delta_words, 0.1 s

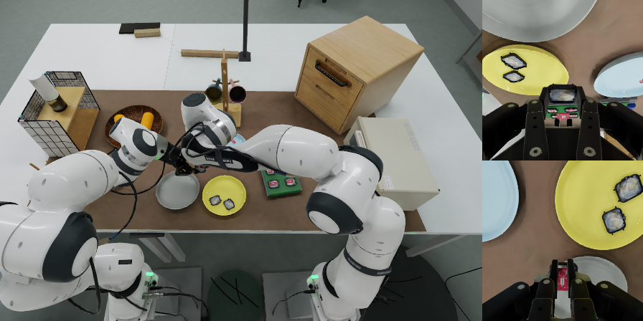R -122 893 548, 1 100 0, 3 0 -100, 13. L -167 919 546, 64 77 2, -3 0 100, 37. Camera 1037, 1 85 53, 100 -2 0

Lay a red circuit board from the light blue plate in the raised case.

R left 6 down 8 near 1 tipaway 0 close 13 L close 36
